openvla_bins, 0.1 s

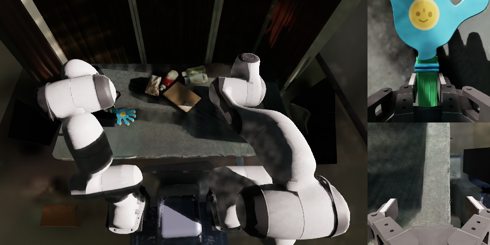R 210 -35 971, -2 55 83, 1 83 -55, 85. L -436 -85 1264, -1 50 87, -49 76 -44, 25. Camera 1104, 0 -50 -86

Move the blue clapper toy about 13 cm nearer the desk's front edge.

128 128 128 128 128 128 255 128 128 128 128 128 128 0
